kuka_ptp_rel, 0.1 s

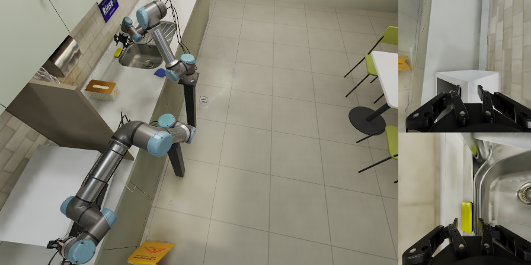R joints 59 -59 103 -162 -73 -118, 714 -497 82, 53 1 -85, -85 -1 -53, 58. L joints 165 -53 62 -119 -131 152, 245 1070 292, 70 7 -71, 70 7 71, 52. Camera -353 928 1293, 10 -47 -87, -98 -21 0

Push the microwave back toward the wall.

R: GRIP(58.2)
L: PTP_REL {A1 -0.04, A2 0.03, A3 0.05, A4 -0.18, A5 -0.01, A6 -0.06}
L: GRIP(39.3)
